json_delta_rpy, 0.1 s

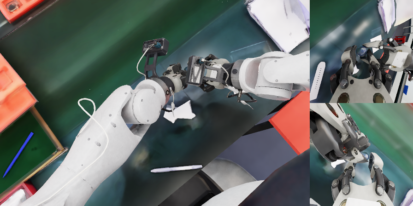R 359 -227 80, 63 41 -66, 66 -73 17, 37. L 365 -216 86, 7 -76 -65, -54 -57 61, 28. Camera 230 6 909, 15 -12 -98, -62 -78 0

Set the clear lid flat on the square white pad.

{"right": {"grip": 0.00}, "left": {"grip": 0.00}}
